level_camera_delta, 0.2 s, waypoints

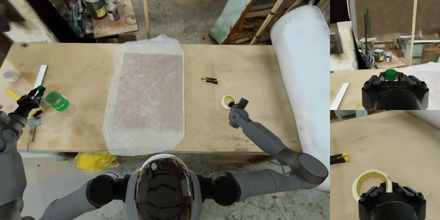R 499 1031 508, 34 70 63, 88 1 -48, 16. L -630 739 441, 9 24 97, 100 0 -9, 29. Camera 1076, 1 92 40, 100 -1 0

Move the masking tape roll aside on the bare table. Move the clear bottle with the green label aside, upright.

R512506495499502499484 L473502473499497499471
